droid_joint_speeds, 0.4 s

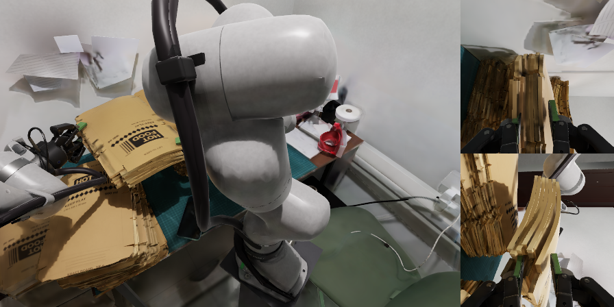R joints -88 -28 30 -170 75 73 120, 315 -331 276, 64 76 -13, 7 11 99, 38. L joints -33 29 4 -106 -129 127 56, 626 -197 264, 37 -92 -9, 5 -8 100, 36. Camera -122 4 795, 42 -55 -72, -79 -61 0

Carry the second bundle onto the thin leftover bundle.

[-0.13, 0.17, -0.06, 0.13, -0.10, 0.05, 0.01, 1.00, -0.09, 0.24, -0.04, 0.38, 0.09, 0.10, -0.15, 1.00]
